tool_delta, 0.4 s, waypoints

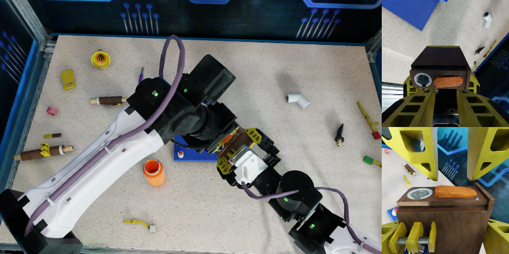R 105 630 249, -55 17 82, 67 -49 56, 76. L 75 573 249, 50 86 13, 67 -48 57, 23. Camera 826, 1 90 43, 100 -1 0

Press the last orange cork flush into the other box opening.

R500500500500500500459 L503502498499503501499
